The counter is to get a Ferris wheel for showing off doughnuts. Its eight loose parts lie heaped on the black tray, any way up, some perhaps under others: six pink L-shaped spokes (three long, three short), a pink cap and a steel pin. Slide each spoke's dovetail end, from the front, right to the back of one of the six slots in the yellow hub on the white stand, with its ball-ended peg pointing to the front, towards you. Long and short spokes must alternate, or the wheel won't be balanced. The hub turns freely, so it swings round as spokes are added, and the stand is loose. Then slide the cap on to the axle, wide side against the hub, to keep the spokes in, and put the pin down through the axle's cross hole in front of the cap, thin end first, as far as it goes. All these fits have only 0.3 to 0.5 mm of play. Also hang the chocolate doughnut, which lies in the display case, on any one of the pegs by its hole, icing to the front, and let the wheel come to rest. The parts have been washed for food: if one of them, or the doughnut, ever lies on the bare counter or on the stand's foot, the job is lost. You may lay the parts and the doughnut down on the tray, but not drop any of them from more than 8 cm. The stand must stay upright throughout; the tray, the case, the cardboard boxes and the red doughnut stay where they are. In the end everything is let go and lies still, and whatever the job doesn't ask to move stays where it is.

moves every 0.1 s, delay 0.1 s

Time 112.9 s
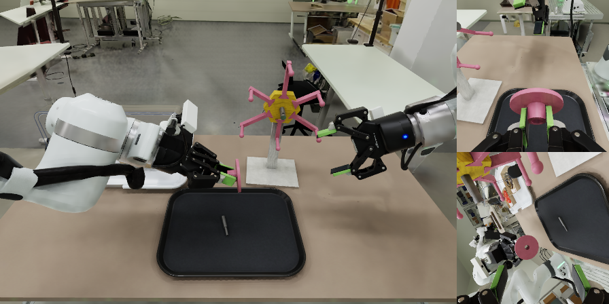C538 R555593362414550509544582463087e612512246 L505603354588547500506489401026e399511265

R536495509508492495500 L513495496486501515490
R521500504507494496500 L509499495490499512490
R542493510508493494500 L515491494487500518490
R523496504506494497500 L510495497490499513490
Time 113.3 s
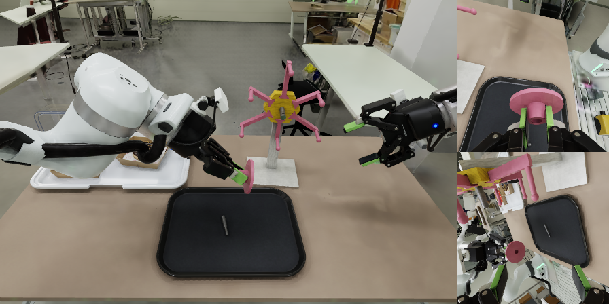C538 R570591366418557507554581480087e613512250 L510600351576564487510469405026e403511267

R539494510509493494500 L513494499490496519490
R522498505507494497500 L510495500494494514490
R540494510508493494500 L516492497492493522490
R549494512512488493500 L515493504494488524490
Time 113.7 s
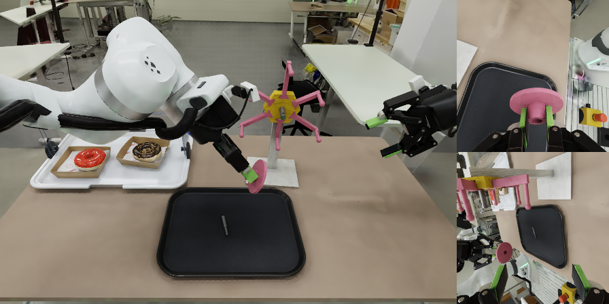C538 R584590369422562507562579494087e614511254 L514598349560578483524462411026e407512270

R540494511509492494500 L513494509498490520490
R538494509508492496500 L515492512501487520490
R541496511512490492500 L511496517504480522490
R559491516514490491500 L519490525511474526490
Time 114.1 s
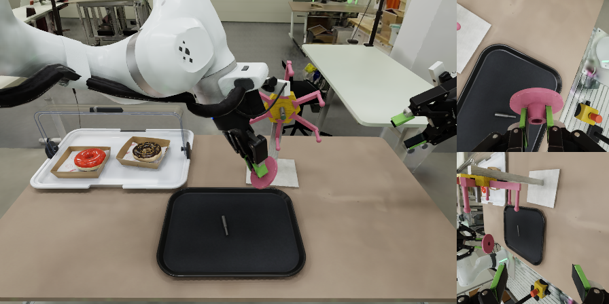C538 R600588374427568507568572512087e615511259 L518596353538592490549470418026e412513274

R541494509509491495500 L522489525516472519490
R523497506506494497500 L517493526520471514490
R508499503503497499500 L518491525524472506490
R502498500 L519492523526474501490
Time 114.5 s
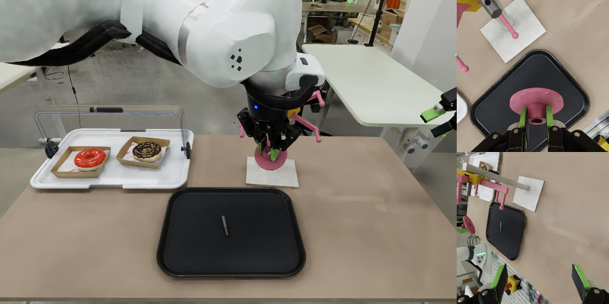C538 R616586379432573509572564527087e616511265 L524592363512597522582503442026e420516278

R498499498 L518493523527477495490
R498499499 L517494522528478490490
R498499499 L517494521527482486490
R498499499 L515494522525485485490
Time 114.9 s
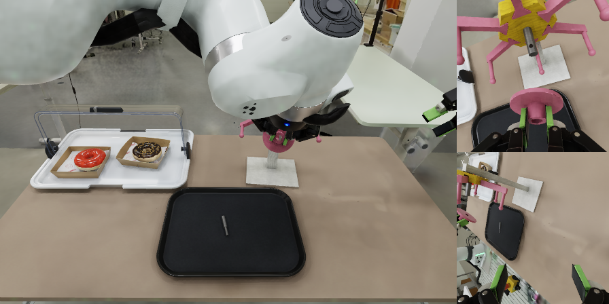C538 R617586379432573509572564528087e616511265 L531589374505577563598510481026e424517279

R498499499 L513496523518491488490
L511498523511495492490
L508498518504498496490
L506499513
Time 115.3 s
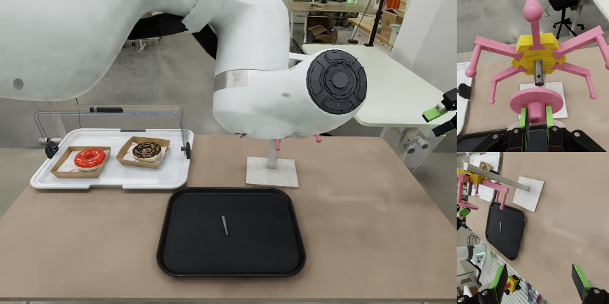C538 R616586378432572509572564528087e616511265 L533587383506563577600500492026e426518280

L505501504
L504501500
L505501498
L504501498
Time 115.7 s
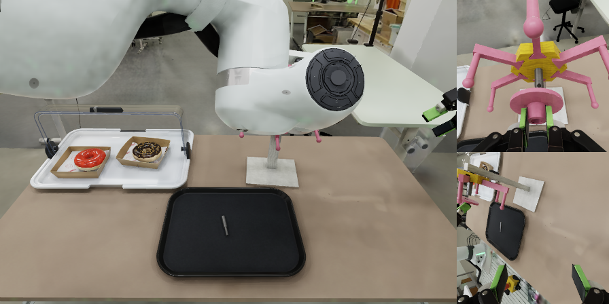C538 R616586378432572509571564528087e616511265 L534587384506563577600500492026e427519282

L504501498
L504501498
L503501499
hold
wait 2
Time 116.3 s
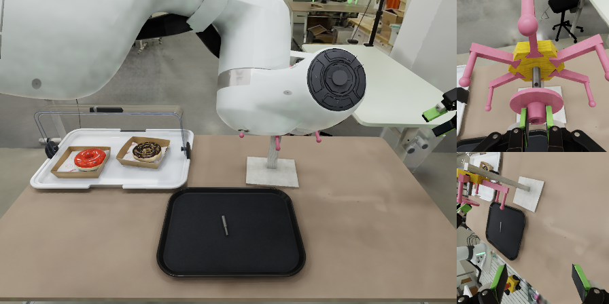C538 R616586378432572509571564528087e616511265 L535587384507564577600500492026e427519282

hold
L501499503
L502499506
L502499509
L501500509499500500490
L500500505
L500500503
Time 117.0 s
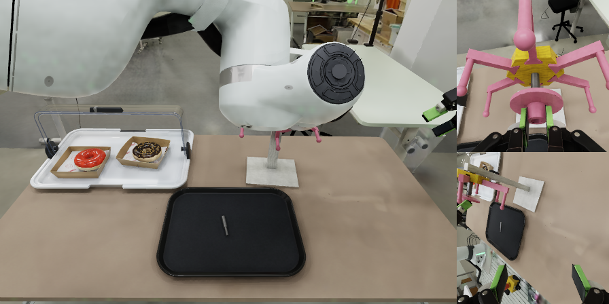C538 R616586378432572509571564528087e616511265 L535587387507564576600500492026e428520283

L500501502
L501502503501500500490
L500502503502500500490
L500502503506500499490
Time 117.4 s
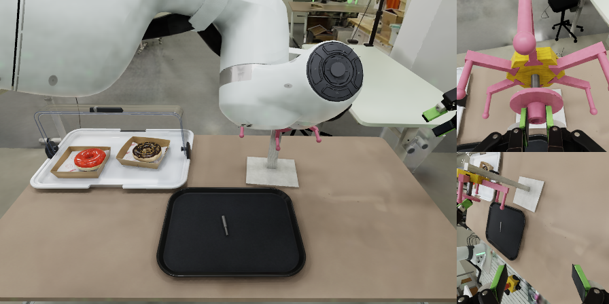C538 R616586378432572509571564528087e616511265 L535587388506564577600500492026e429520284

L500502502510500499490
L500502502511500499490
L500501502509500499490
L500501503506500499490
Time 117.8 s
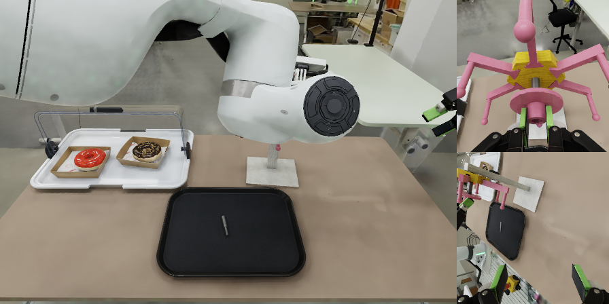C538 R616586378432572509571564528087e616511265 L535588389507554584600500492026e429520284

L500500503504500499490
L500500502
hold
hold
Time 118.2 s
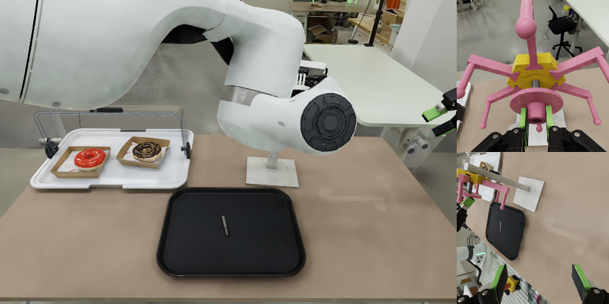C538 R616586378432572509571564528087e616511265 L535588390507551586600500492026e429520284

hold
L501500504
L501500507
L502500511501500500490
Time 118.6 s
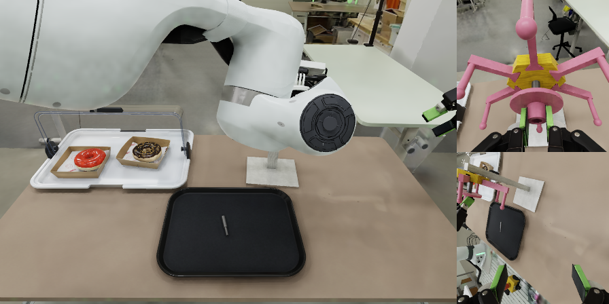C538 R616586378432572509571564528087e616511265 L535588391508550586600499492026e430521284

L502500513
L502500512
L501500511
L501500508
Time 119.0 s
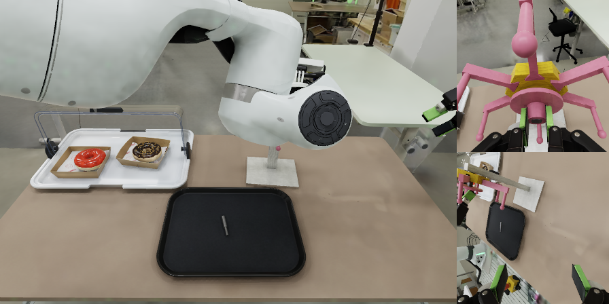C538 R616586378432572509571564528087e616511265 L536588395507550587600500492026e431522286

L501500507
L501500508
L501500507
L501500506
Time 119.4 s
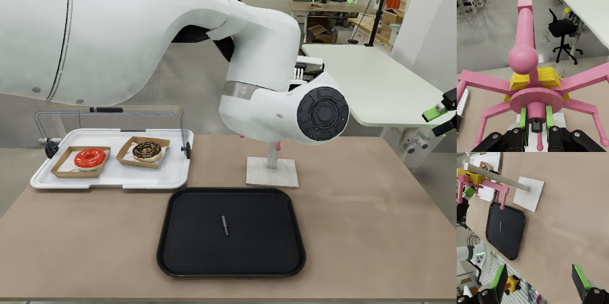C538 R616586378432572509571564528087e616511265 L536588398508549587600500492026e432523287

L501500504500499500490
L501500503
hold
hold
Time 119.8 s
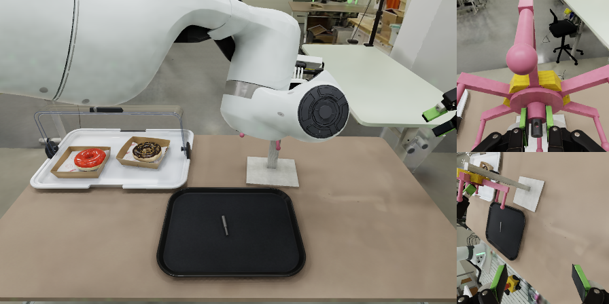C538 R616586378432572509571564528087e616511265 L536588399507549587600500492026e433523288

hold
L500500501500500500518
L500500500500500500518
L500500500500500500518
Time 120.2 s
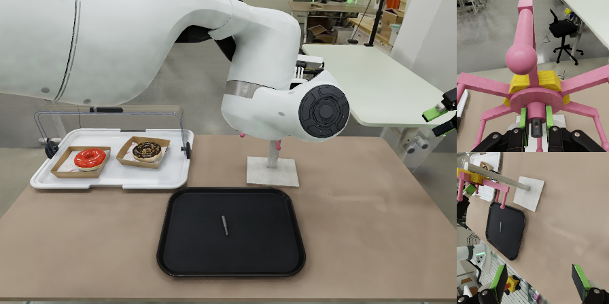C538 R616586378432572509571564528087e616511265 L536588399507549587600499492030e433523288

L500500500500500500511
hold
hold
hold
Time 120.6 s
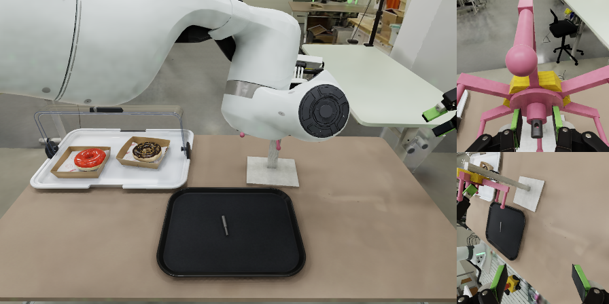C538 R616586378432572509571564528087e616511265 L536588400507549587600499492044e433523288

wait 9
L499497495
L499494490
L496493481499502505500
L493494475497504509500
L489502475493509518481
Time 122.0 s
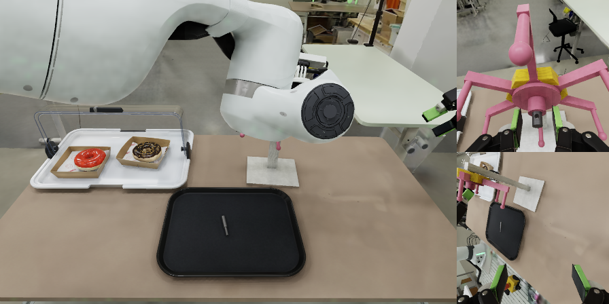C538 R616586378432572509571564528087e616511265 L535586393506551586599506489044e430521285

L485509480490513526481
L484518485488516530484
L484519486487518531494
L484519484486520529500
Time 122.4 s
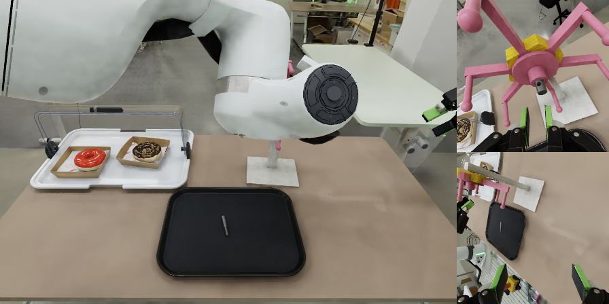C538 R616586378432572509571564528087e616511265 L530591387501563578587538467025e427519282

L483518484485521528500
L483518485485523526500
L483519485484524525500
L484518485484526523500
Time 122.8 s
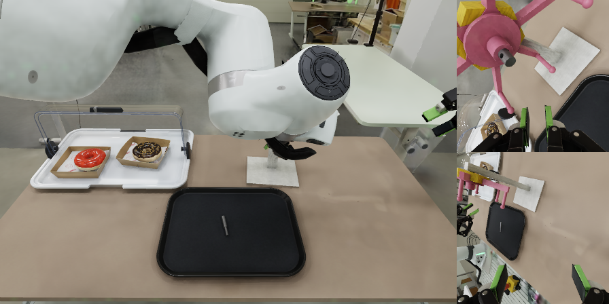C538 R616586378432572509571564528087e616511265 L522600379495579561544557431025e425518282

L484518485483527522500
L484518485483529519500
L484519485483529517500
L483519485483531514500
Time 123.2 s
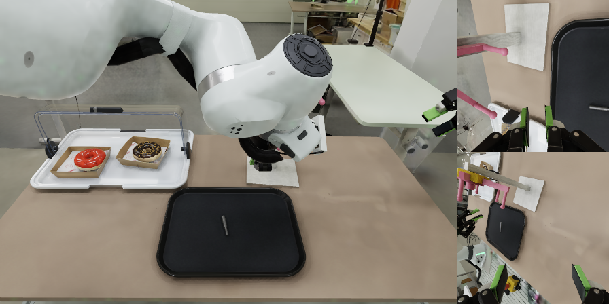C538 R616586378432572509571564528087e616511265 L516607374491588546499546411025e424518282

L484519484483532513500
L484518484483533510500
L485518485484534509500
L485518485484534506500
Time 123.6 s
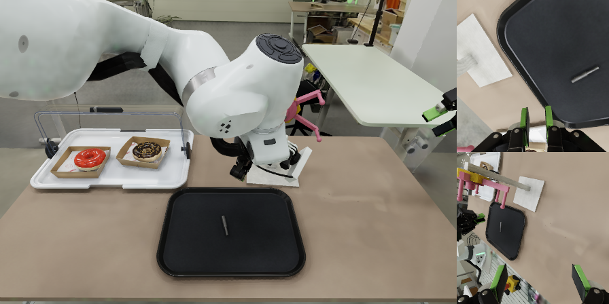C538 R616586378432572509571564528087e616511265 L508616367492596525444516419025e421517281

L485518485485534504500
L484519484486536500500
L484519484486536498500
L487521487488530497500
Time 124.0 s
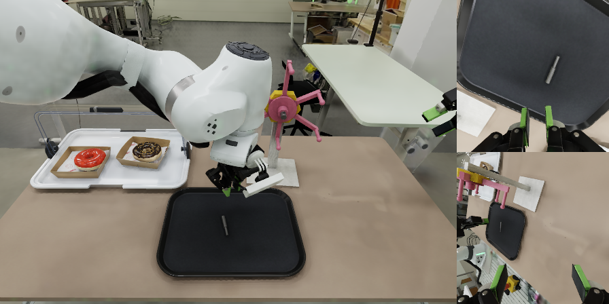C538 R616586378432572509571564528087e616511265 L502624360497600508410500457025e419516281

L490522491491524498500
L496520495496514498500
L499517499498506499500
L501507501
